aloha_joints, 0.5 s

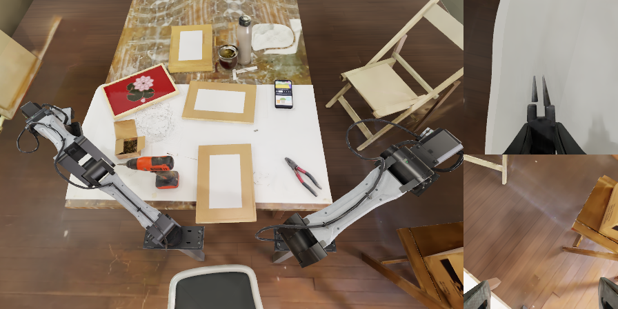R joints -58 60 80 -70 0 -10, 135 -445 304, 33 -54 -77, -76 -64 12, 75. L joints 52 141 131 -58 13 34, 376 653 80, 39 14 -91, 28 -96 -3, 18. Camera -148 2 933, 46 3 -89, 2 -100 -2
[0.913, 2.469, 2.281, -1.016, 0.222, 0.595, 0.18, -1.010, 1.050, 1.389, -1.222, 0.004, -0.177, 0.77]

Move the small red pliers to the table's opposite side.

[0.925, 2.501, 2.103, -0.843, 0.259, 0.619, 0.00, -0.931, 1.087, 1.375, -1.238, 0.001, -0.246, 0.81]
